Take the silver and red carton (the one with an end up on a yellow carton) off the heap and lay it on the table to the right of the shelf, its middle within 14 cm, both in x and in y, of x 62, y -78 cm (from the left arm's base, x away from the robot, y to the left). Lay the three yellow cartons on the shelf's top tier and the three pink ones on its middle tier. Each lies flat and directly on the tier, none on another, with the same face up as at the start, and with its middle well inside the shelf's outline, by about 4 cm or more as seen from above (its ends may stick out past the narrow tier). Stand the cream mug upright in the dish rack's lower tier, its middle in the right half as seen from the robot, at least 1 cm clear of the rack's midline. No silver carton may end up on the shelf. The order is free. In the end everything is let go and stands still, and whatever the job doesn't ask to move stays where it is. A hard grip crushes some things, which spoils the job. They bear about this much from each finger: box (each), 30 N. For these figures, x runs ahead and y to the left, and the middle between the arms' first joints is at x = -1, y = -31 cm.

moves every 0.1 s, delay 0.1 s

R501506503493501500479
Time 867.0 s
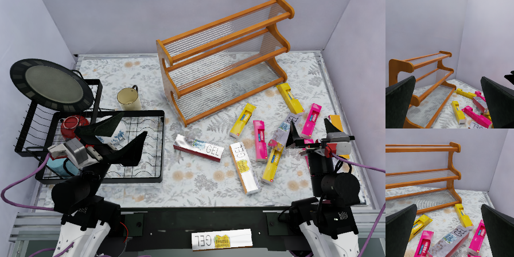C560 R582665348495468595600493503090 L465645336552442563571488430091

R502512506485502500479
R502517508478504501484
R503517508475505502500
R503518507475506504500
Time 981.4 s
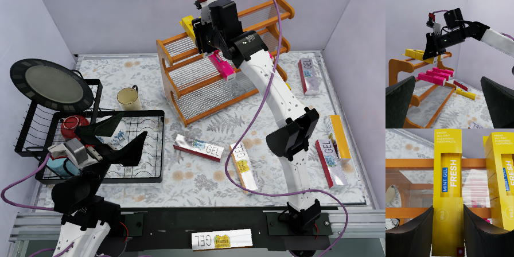C560 R508659422458542580589500546054 L465645336552442563571488430091

R501500498
R508490485
R514477474
R522469464
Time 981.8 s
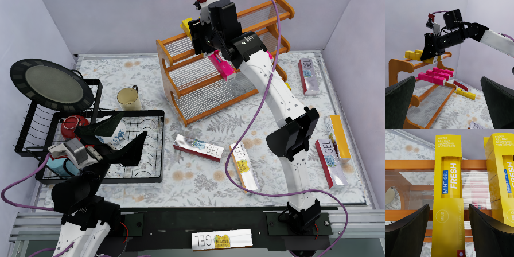C560 R508660422458543580589500546055 L465645336552442563571488430091

R528464459
R530472460
R536489473498501499500
R540508486495502498500
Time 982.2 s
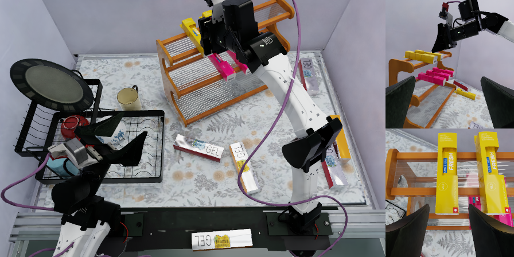C560 R515647410457539582589500546055 L465645336552442563571488430091

R544524495493502496500
R544532503494501496500
R539532503496500497500
R535530502498498498500
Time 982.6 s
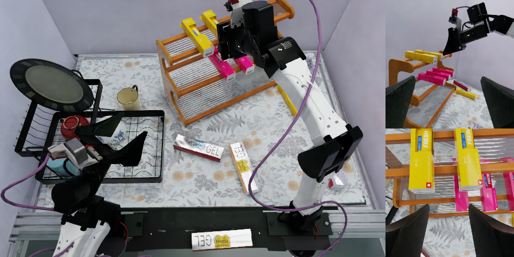C560 R531655408464546581591501541055 L465645336552442563571488430091

R522516502
R521514504501497500500
R523516505501497500500
R530526504
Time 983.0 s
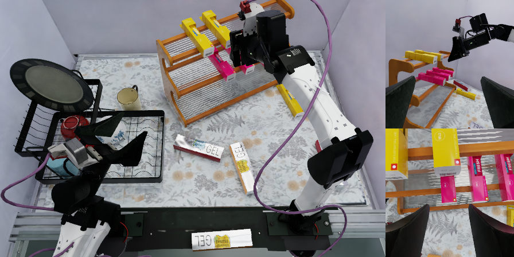C560 R539661408464547581592501540055 L465645336552442563571488430091

R525520503
R524519503500498499500
R522518503501497499500
R529525502500498499500
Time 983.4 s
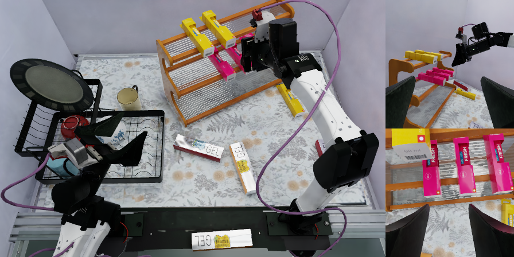C560 R548669409466549580592502538055 L465645336552442563571488430091

R525520502
R525520503
R523521502501497499500
R529528501500497499500
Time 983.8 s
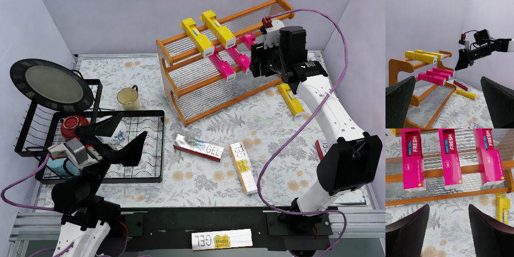C560 R556676409468550580593502536055 L465645336552442563571488430091

R524521501
R524521502500498499500
R522522501500497499500
R528529500500497499500
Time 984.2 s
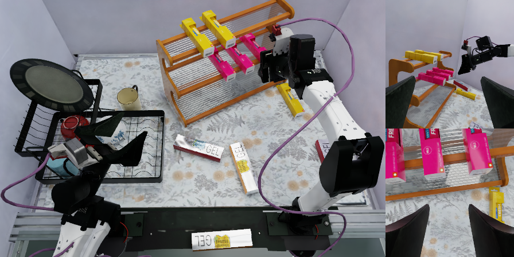C560 R565683409470551580594501534055 L465645336552442563571488430091

R524524500
R524523500500497499500
R522522500500497499500
R527529499500497500500
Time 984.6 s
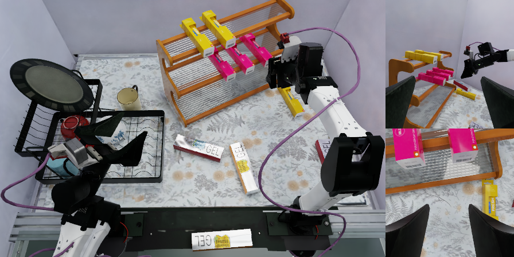C560 R573690409472552580595501533055 L465645336552442563571488430091

R523525498
R523527499499497500500
R522528500499496499500
R526536499498497499500
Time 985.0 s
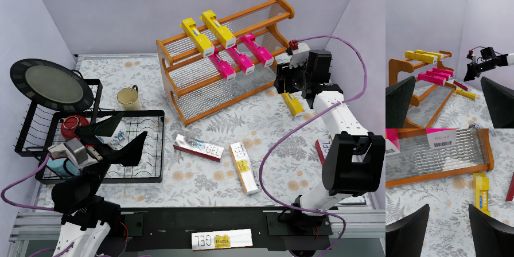C560 R582696409473552581595501531055 L465645336552442563571488430091

R522534498497497500500
R522538498496497500500
R522540498496497500500
R526542497497497500500
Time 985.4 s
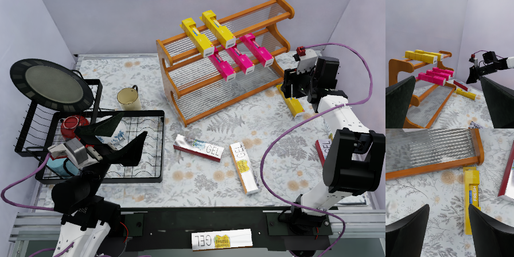C560 R589702408476553581596500529055 L465645336552442563571488430091

R522538497496497501500
R517534497497497501500
R512528498498496501500
R511527497498496501500
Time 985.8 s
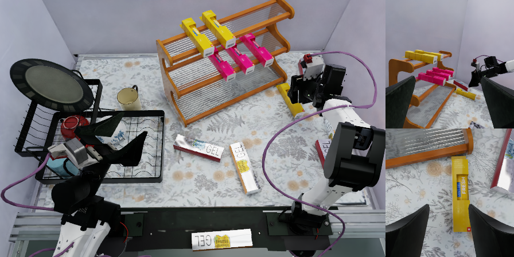C560 R597710408478553582596500527055 L465645336552442563571488430091

R511528496497496501500
R510527496496497501500
R506525496496496501500
R505524496496496502500
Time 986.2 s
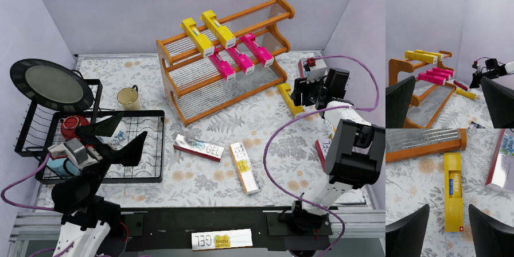C560 R601713408478553582597499526055 L465645336552442563571488430091

R504524495496496502500
R505524494496497502500
R505525494496497502500
R502522495496497502500
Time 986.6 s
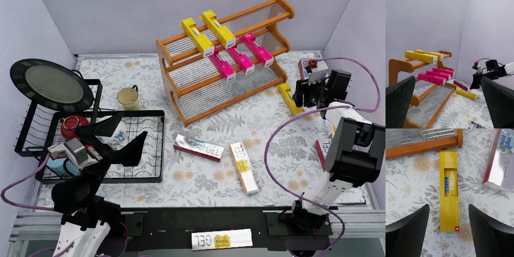C560 R603715407479553582597499526055 L465645336552442563571488430091

R500520495496496502500
R499518495496496502500
R498517495496496502500
R498518495495497502500
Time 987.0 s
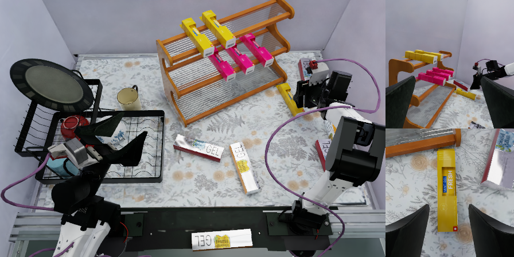C560 R604716408479553582596498526055 L465645336552442563571488430091

R498518495495497502500
R499516495496497502500
R499511495497498502500
R499505496
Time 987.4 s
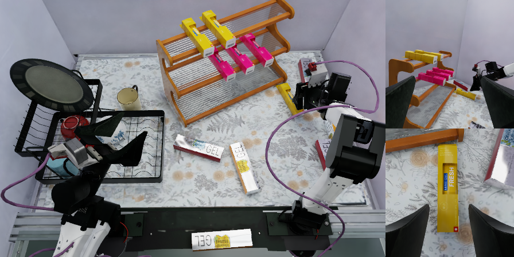C560 R604720407476555580596500528055 L465645336552442563571488430091

R498502497
R498501498
R498501498
R499501498
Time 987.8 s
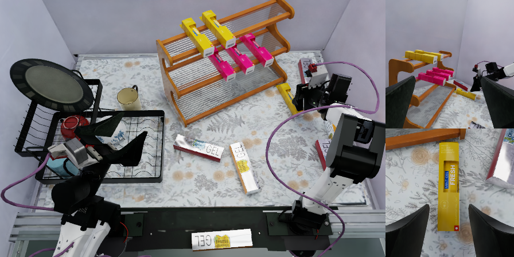C560 R604720407475555580596501529055 L465645336552442563571488430091

hold
hold
hold
hold
